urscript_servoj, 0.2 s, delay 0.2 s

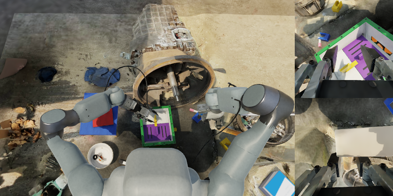R joints 61 65 -142 102 56 -24 -41, 354 -365 311, -20 -28 -94, 98 1 -21, 26. L joints -6 -51 73 -79 -30 -17 48, 412 -15 268, -20 -73 -65, -87 44 -23, 45. Camera 7 17 1583, 38 1 -93, 2 -100 -1
servoj([1.0618, 1.1296, -2.4832, 1.7791, 0.9741, -0.4170, -0.7119]) # right
rq_move(190) # right
servoj([-0.1064, -0.8888, 1.2664, -1.3852, -0.5253, -0.2938, 0.8295]) # left
rq_move(143) # left

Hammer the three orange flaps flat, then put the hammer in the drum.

servoj([1.0631, 1.1434, -2.5098, 1.7395, 0.9834, -0.4627, -0.7083]) # right
rq_move(255) # right
servoj([-0.1053, -0.8905, 1.2678, -1.4104, -0.4913, -0.3203, 0.8113]) # left
rq_move(141) # left
